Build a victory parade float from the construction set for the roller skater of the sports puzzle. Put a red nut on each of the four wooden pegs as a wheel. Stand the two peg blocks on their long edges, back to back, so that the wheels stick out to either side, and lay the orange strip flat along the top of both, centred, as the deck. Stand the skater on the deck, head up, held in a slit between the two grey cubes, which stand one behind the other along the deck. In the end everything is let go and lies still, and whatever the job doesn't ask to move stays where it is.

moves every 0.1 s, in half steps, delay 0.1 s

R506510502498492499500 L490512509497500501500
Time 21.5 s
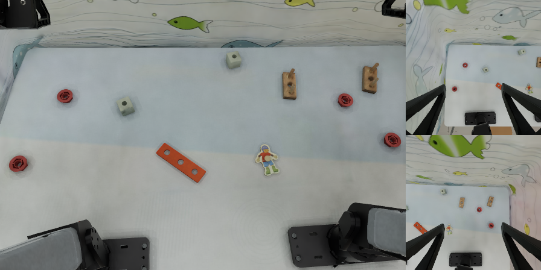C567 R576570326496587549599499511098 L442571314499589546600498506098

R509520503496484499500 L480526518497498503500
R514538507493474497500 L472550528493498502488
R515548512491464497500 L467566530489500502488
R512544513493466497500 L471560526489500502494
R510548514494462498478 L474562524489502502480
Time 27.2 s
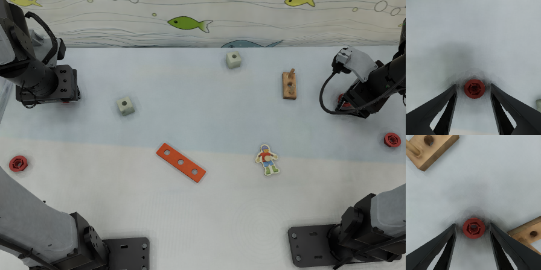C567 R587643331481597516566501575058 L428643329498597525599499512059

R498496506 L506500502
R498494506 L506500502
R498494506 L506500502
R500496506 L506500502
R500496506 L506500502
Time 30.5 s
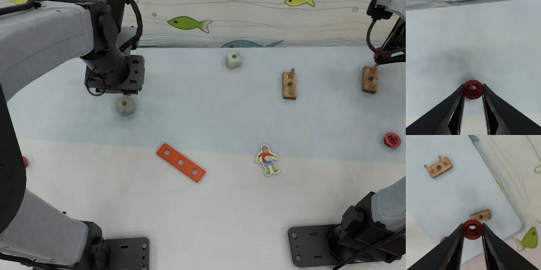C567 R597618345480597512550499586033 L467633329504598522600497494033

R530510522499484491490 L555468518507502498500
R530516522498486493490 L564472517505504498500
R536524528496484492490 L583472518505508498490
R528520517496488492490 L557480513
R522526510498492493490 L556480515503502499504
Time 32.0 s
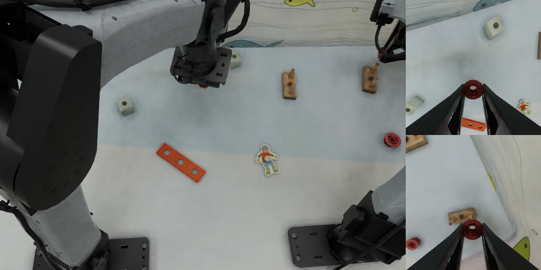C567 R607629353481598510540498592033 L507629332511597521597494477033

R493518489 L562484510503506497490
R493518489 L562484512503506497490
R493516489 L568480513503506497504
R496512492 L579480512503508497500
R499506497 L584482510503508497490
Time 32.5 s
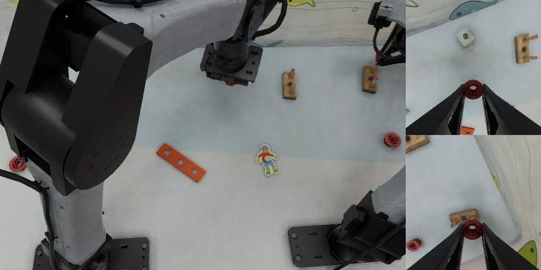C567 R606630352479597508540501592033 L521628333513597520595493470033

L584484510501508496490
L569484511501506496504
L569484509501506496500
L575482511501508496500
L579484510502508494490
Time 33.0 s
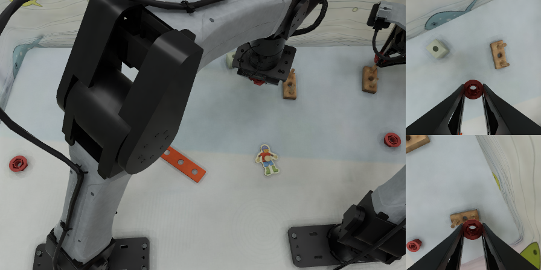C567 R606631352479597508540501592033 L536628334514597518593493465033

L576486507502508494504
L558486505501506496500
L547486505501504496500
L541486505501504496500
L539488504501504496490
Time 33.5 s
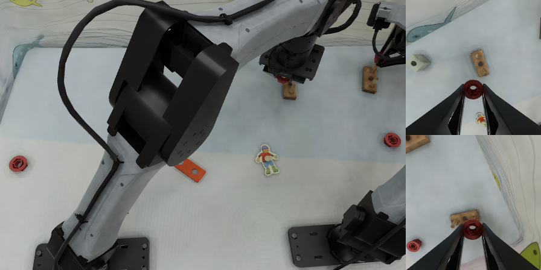C567 R606631352479597508540501592033 L548627335516597517591492460033

L537492503
L533496502503504499504
L525494501
L516498502
L510500502504502501500
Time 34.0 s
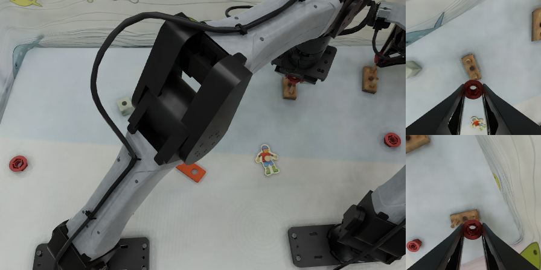C567 R606631352479597508540501592033 L553628335516597517590492458033

L507504503
L509508503505502504500
L509512503507502505500
L507508505507502503490
L507500505
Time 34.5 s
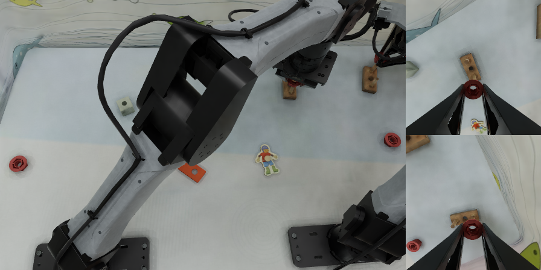C567 R606631352479597508540501592033 L554630335515597518590494457033

L499500502504500501504
hold
hold
L500494500502500501490
L502494501
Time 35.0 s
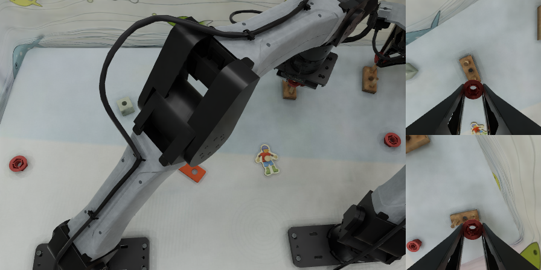C567 R606631352479597508540501592033 L555631335514597519590495457033

L502494501502500501504
L502494501
L502494501500500500490
L502494501
L502494501501500498504
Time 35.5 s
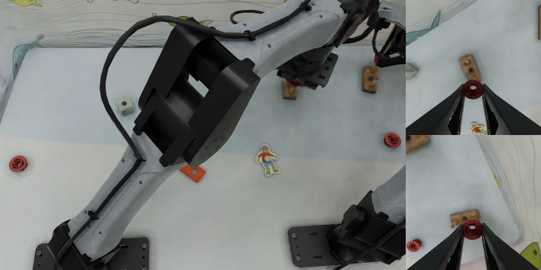C567 R606631352479597508540501592033 L554631335513597520590496457033

L503496503
L501496503
L502496501501500498490
R502502501502502501490 L504500501502500501490
R501506503503502503490 L504502501504500501504
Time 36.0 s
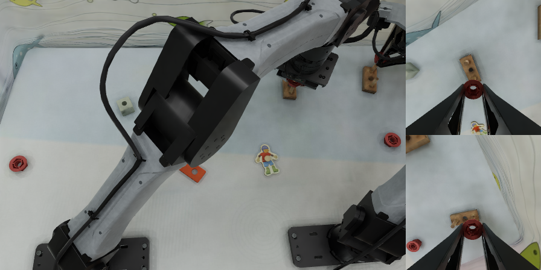C567 R606631352479597508540501592033 L554631335513597520590496457033

R500508500502502505490 L504504501506500502500
R497508497502502507490 L504506500506500502490
R497508497 L501506498
R497508497 L497508497503500503504
R497506497 L494510498
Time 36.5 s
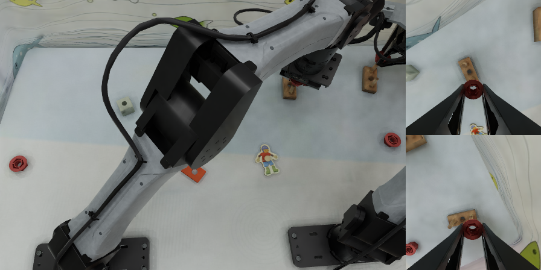C567 R607631353477597511542499591033 L556630335514596523590497456033

R495506496 L493510495500500504490
R495506496 L493502495
R496506494 L498498499500500500504
R499504497
L498496499500500500490
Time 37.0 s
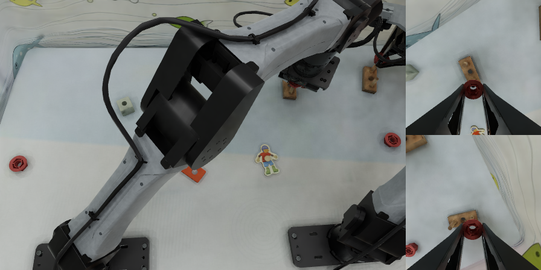C567 R606632352477597511542500591033 L555632335512597523590499456033

L498496499
L500496500500500500504
L500494500
L500494500501500498490
L500494500
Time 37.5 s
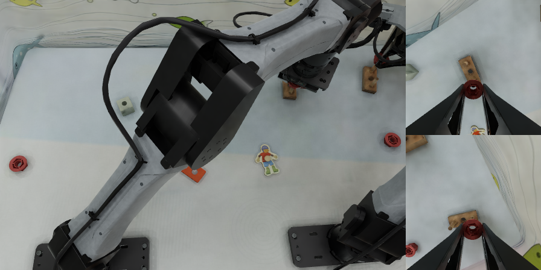C567 R606632352476597510541500591033 L555632335512597523590499456033

L500494500500500500504
L502490501
L503490503501500498490
L505490504
L505490504503500497504
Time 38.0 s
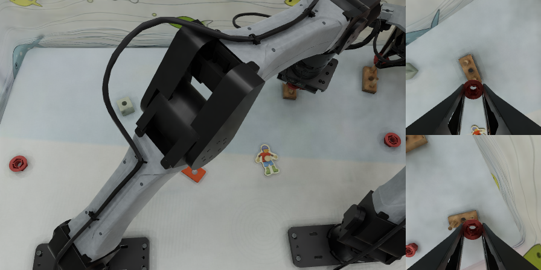C567 R606632352476597510541500591033 L555633335511597522590500456033

L503490503
L504492501501500498490
L503494503
L503498503501500498504
L500504500
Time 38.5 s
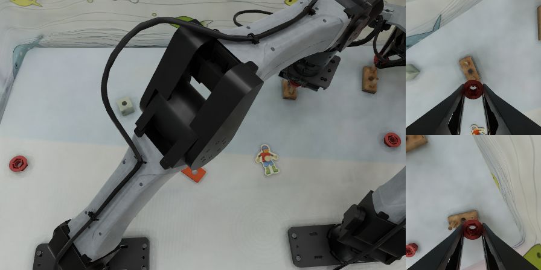C567 R606632352476597510541500591033 L555631335512596523590499456033

L499504497499500502490
L499504497
R500502500 L497508497499500502504
R500504500 L495512496
R498508499497500501490 L495514496497500503490
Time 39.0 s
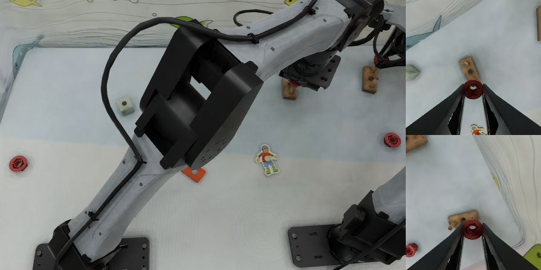C567 R606632352476597510541500591033 L555631335513596523590499456033

R499510497 L495514496
R499512497 L495514496497500503504
R499508497 L495516496
R499508497497500501490 L495518496496500505490
R497510497 L495520496496500505490
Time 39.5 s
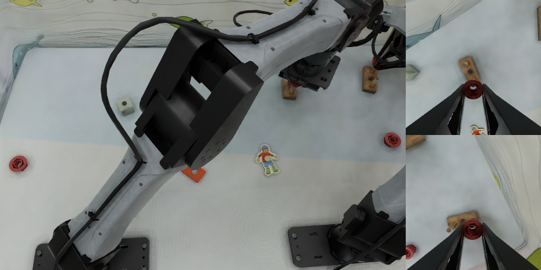C567 R606634352476597510541501591033 L555631335512596523590499456033

R497510497 L495520496496500505504
R497504497 L497520497
L497520497497500503490
L497520497
L497520497497500503504
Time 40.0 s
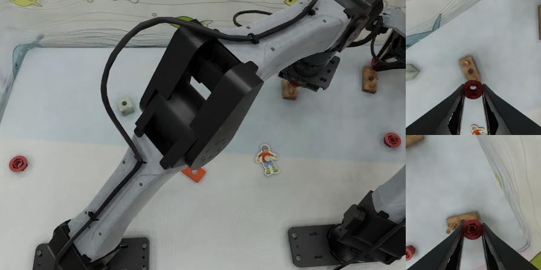C567 R606635352476597509541502591033 L555631335512597523590499456033

L497518497
L497518497497500503490
L497518497
L497518497497500503504
L497518497
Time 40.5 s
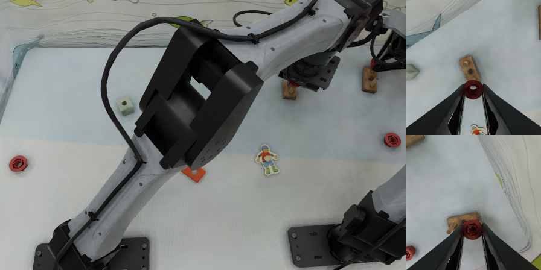C567 R606635352475597508541503591033 L555631335512597523590499456033

L497516497497500503490
L497514497
L498508499499500502504
L498504499
L500502500500500500490
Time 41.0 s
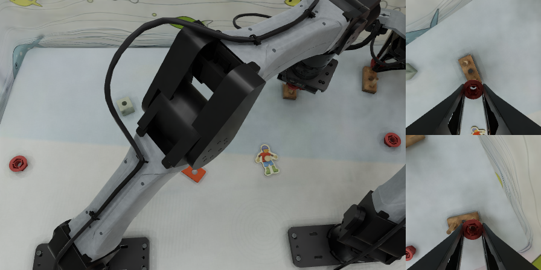C567 R606635352475597508541503591033 L555634335511597522590500456033

hold
L500498500500500500504
hold
R500506500 L500508500499500502490
R500514500497500501490 L500518500
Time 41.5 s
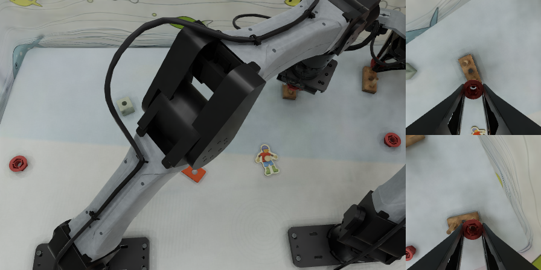C567 R606636352475597508541503591033 L555634335511597522590500456033

R499520502 L502526501499500504504
R501524503497500503490 L501528503
R501526503 L501522503499500502490
R499526502 L503512503
R501516503497500501516 L503504503500500500517
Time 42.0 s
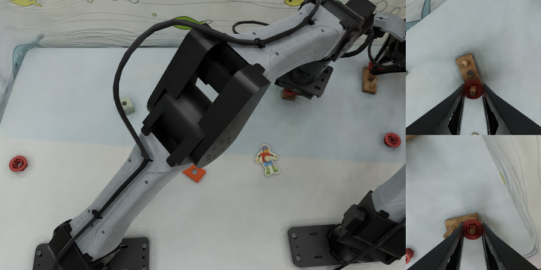C567 R606638351475596507541505591033 L554639334508598520590501456033

R499512502497500501516 L501504503500500500517
R499510502497500501510 L503500503500500500511
R501508503 L503496503
R501508503 L503494503
R501508503 L503490503
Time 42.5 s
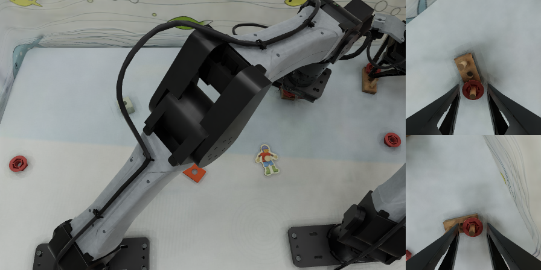C567 R606639352474596506541505591047 L554640334508598519590502456048

R501490503 L503474503503500497500
R501470503505500498500 L503458503504500495500
R502442505508502496500 L505436504507500492500
R504416506513502494500 L506416507511500489500
R508392496515508493500 L497412507511498487500
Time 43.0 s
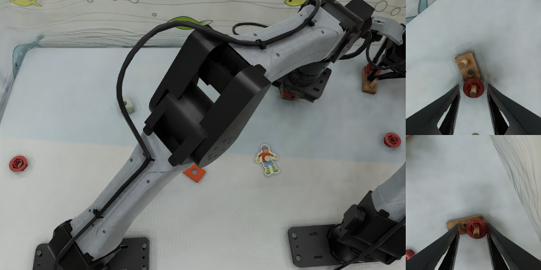C567 R605639349473596503541509591047 L554640334507598518590502456048

R512376490519514490500 L489408511512494485500
R515384478519520490500 L479418505511492489500
R515404465516524491500 L470440500507492492500
R509432446510528495500 L465460497507492494500
R507450436508530496500 L461464501506490496500
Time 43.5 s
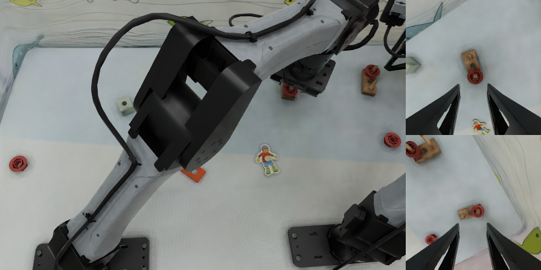C567 R606624345476597511549502587047 L552632332509597521590500457048

R506460426508534496506 L461460502506490496500
R507464419510538495506 L462456505508490495500
R505468436508532495500 L469458508509492493500
R505478434508534495505 L470460506508492495500
R505492429508536495505 L468462505508490495500
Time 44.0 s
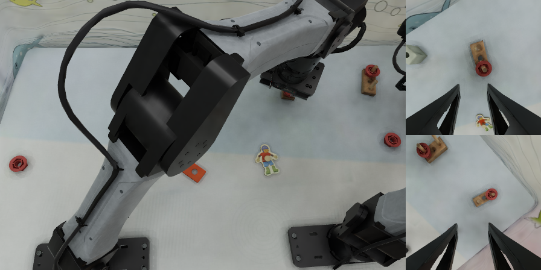C567 R606620331480596517566500575054 L546632330509598520592500461048

R506494427506534496500 L470464506508490495500
R506502432506532496500 L460462504508490495500
R509512437507530494500 L454462502508488495500
R505520436504530495500 L452460501508488496500
R505510453504522495500 L464462506508490495500
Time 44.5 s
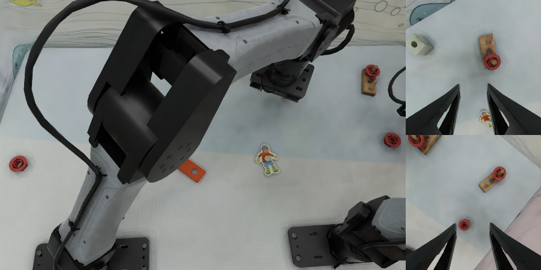C567 R607624317485596523580498560057 L541631328508598521593500464048

R506510468504518495500 L464464504510490495500
R507512477505514493500 L463468503508490496500
R505514476502512494500 L461468502508490496500
R506510479502510494500 L466466506508490495500
R509506482503508493500 L468468505510492495500
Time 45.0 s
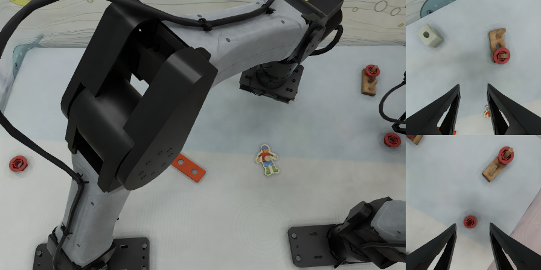C567 R607629311487596524585498553057 L536630327507597521595500468048

R508504484503508493500 L472468507510492497500
R506504483503508493500 L473470505508492496500
R507504486503508493500 L473470505508492496500
R507502486503508493500 L473470505508492496500
R507496488502506494500 L479470509508494495500
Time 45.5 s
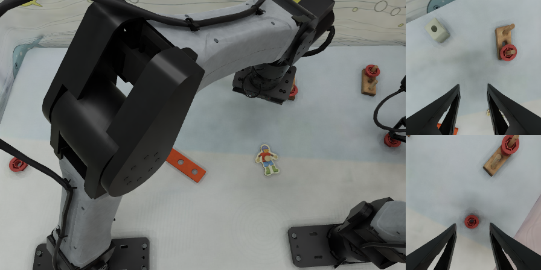C567 R607632309488596525587498550057 L532630326506597522596500471048

R507492492502504494500 L484470509508496495500
R508490495503504493500 L486472510508496496500
R507490494503504493500 L486472508508496496500
R507490494503504493500 L488472508508496496500
R507490494503502493500 L488472508508496496500
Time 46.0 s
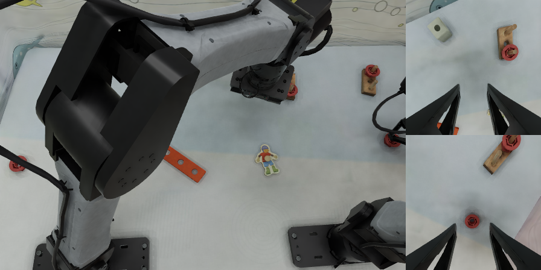C567 R607633309489596525587497549057 L531629326507597522596500471048

R508492496502502494500 L490476509508496496500
R505496498 L493486506
L495498502
hold
hold
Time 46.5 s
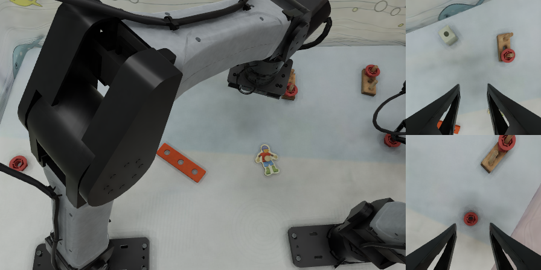C567 R608631308492596526587495548057 L530626327508596526596499473048

hold
hold
R499516497 L472500490500496500500
R500532496 L443500481500490500500
R496534492499502502500 L441496482500488500500
R496522494 L440490484503486499500
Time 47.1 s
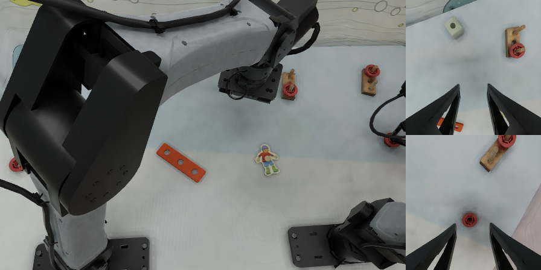C567 R608634308493596527588493547057 L524627325506596526597500476048

R497512497 L435496480502486501500
R498508499 L427500477499484502500
R498508499 L425498478500484500500
R498508499 L423498478503484499500
R496508499 L422500475502484501500
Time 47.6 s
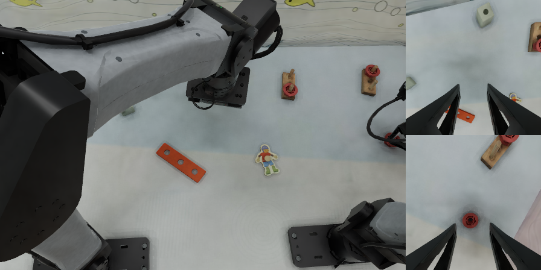C567 R608635308493596528588493547057 L509626320504596527599500487048

R496508499 L449500483500488500500
R496506499 L450502486500490500506
R497506501 L439506481499488502506
L422506473499486502500
L449502483499492502500
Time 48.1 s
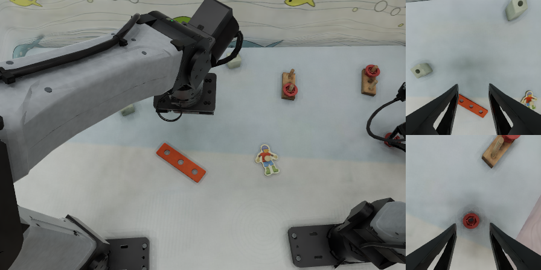C567 R608636307492596527588494547057 L495626316501596528600500498054

L449502483500492500500
L439506480499490502500
L423508471497488501500
L449504481
L449506481497496501500
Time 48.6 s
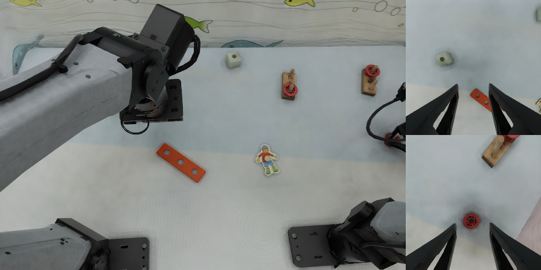C567 R608636307492596526588494547057 L481626312498595530600500510054

L443508476495496502500
L428510471495492502500
L453506476
L452510474494498500505
L445512471494496500505
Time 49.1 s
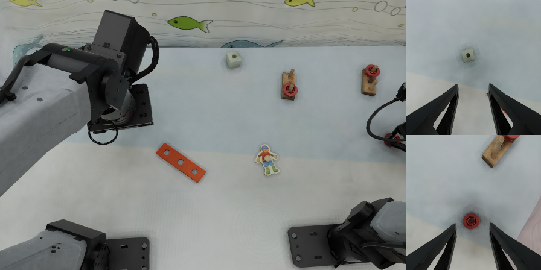C567 R608636307492596526588494547057 L468626309493595531598501519055

L429512467494492498500
L456510475494500498500
L459512474494502498500
L449514470492500499500
L433514469494496500500
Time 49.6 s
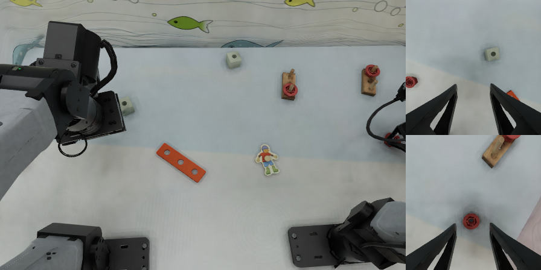C567 R608636308492596527588494547057 L456627305490595531596501528058

L459510478494502498500
L462514477493502495500
L451514476495500496500
L436516472495496496500
L461510483497504497500
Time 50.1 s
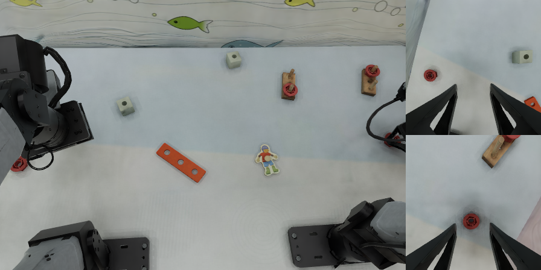C567 R608636308492596527588494547057 L439628299485595528591503541058

L462512488498506495500
L452516484498502495500
L437520479498498495500
L463520484496504494500
L470522489496506492500
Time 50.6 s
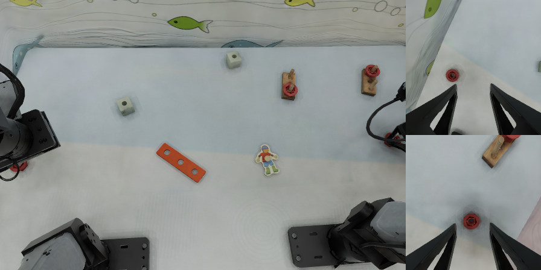C567 R608636308492596527588494547057 L426629294481594527587504550058

L469522491498506493500
L467524490498504493500
L475522493498504493500
L482520496498506493500
L494518500499506491500
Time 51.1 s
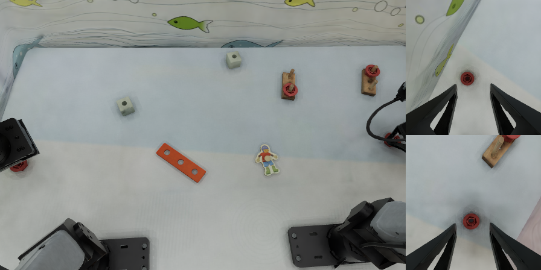C567 R608636308492596527588494547057 L416631291479594525584504554058

L497518501499508491500
L499520504501508492500
L499522504500506494500
L501524503499506491500
L502524501499506491500
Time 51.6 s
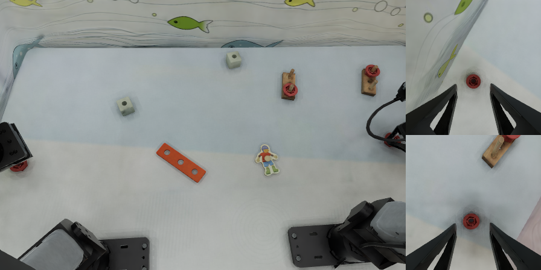C567 R608636308492596527588494547057 L413633290479594525584504554058

L499524502499504491500
L503518503499506491500
L507516503499506491500
L511512506500508494500
L511512506501508492500
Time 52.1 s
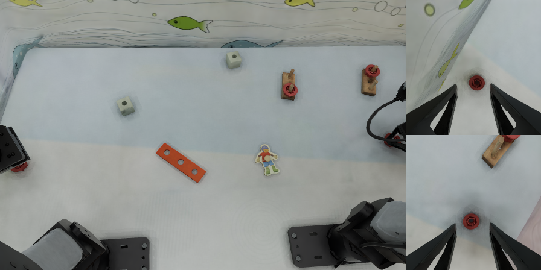C567 R608636308492596527588494547057 L412635289479595525583504555058

L512512507501508492500
L511510506501506492500
L509508505500506494500
L507504505
L503502503
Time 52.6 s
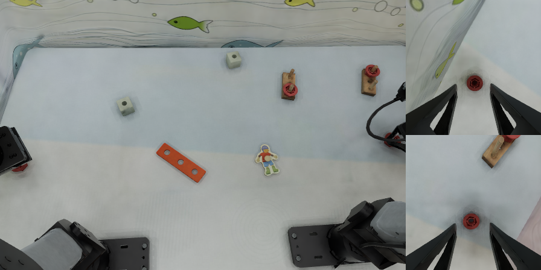C567 R608636308492596527588494547057 L413636290482595525585502553058

hold
hold
hold
hold
R500510500497500501500 L500508500498502499500
R500518500497498503500 L500518500495504496500
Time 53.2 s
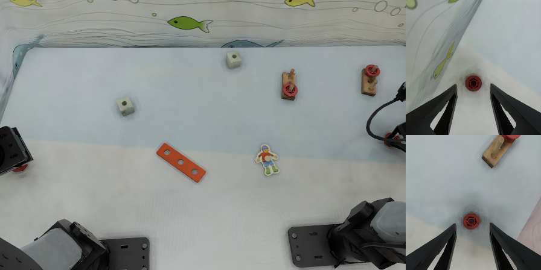C567 R608636308492596527588494547057 L413637290484595525585501553058

R499524497496498505500 L500522500495506496500
R497518497 L500514500497506497500
R495516496496498505500 L499510502498506499500
R495518496496498505500 L497514501499506497500
R494520498496498505500 L497516501497504497500
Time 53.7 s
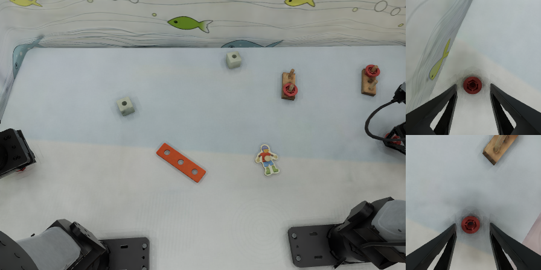C567 R608640308490596525588497547057 L413640290487596523587500549058

R496514499 L498512499
R495512496 L497508501498502499500
R495512496497500503500 L495506502500504500500
R493512495 L496504500
R495508496 L496502500
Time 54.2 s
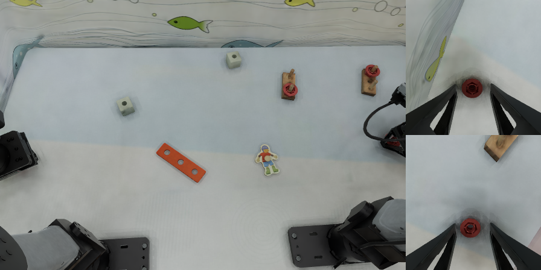C567 R608642308489597523588499547057 L414643290490597521588499547058

R497504497 L495500502
R497504497 L497500501
R497504497
R497504497
R497504497
R497504497
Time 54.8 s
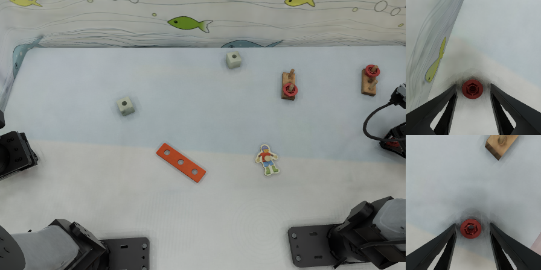C567 R608642308488597523588500547057 L413643290490597522589499546058

R497502497
hold
hold
hold
R500500500500500500467
R500500500500498500467
